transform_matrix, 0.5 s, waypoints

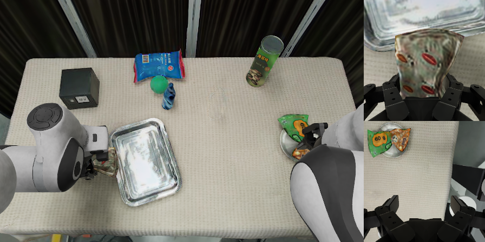R 347 -266 308, 2 0 -100, -99 -12 -2, 85. L 390 278 63, -3 0 -100, -98 -19 3, 63. Camera 195 -2 891, 39 2 -92, 6 -100 1
right matrix: 0.124 -0.992 0.017 0.347 -0.992 -0.124 0.004 -0.266 -0.002 -0.017 -1.000 0.308; gripper: 0.085
left matrix: 0.193 -0.981 -0.026 0.390 -0.981 -0.193 -0.004 0.278 -0.001 0.027 -1.000 0.063; gripper: 0.063

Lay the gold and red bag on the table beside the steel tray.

right matrix: 0.445 -0.896 0.007 0.379 -0.896 -0.445 0.000 -0.291 0.003 -0.006 -1.000 0.262
left matrix: 0.188 -0.982 -0.002 0.361 -0.982 -0.188 -0.006 0.350 0.006 0.003 -1.000 0.050; gripper: 0.023
